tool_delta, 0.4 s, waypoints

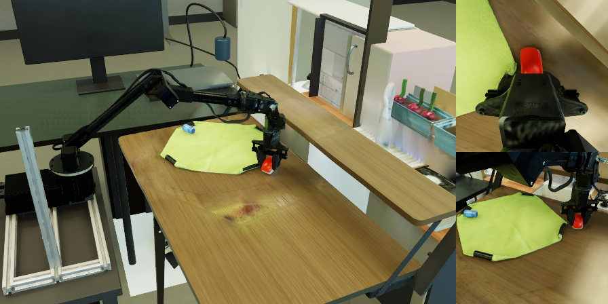R 103 613 1041, 2 100 0, 87 -1 -48, 28. Camera 637, 0 49 87, 100 1 0

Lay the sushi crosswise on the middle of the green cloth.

R501498472500500508472
